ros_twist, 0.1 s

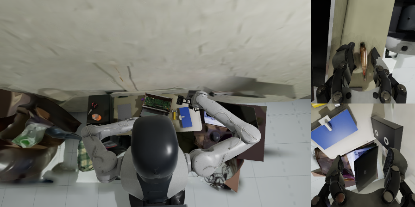R 420 -302 191, 26 1 -97, 93 -28 25, 84. L 263 72 -32, 2 -26 -96, -100 -6 0, 30. Camera 70 -22 1280, 31 0 -95, -5 -100 -2

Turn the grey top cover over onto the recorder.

right_twist: {linear: {x: 0.000, y: 0.000, z: 0.000}, angular: {x: 0.00, y: 0.00, z: 0.00}}
right_gripper: {position: 0.085}
left_twist: {linear: {x: 0.002, y: -0.017, z: 0.015}, angular: {x: -0.06, y: -0.01, z: -0.02}}
left_gripper: {position: 0.034}
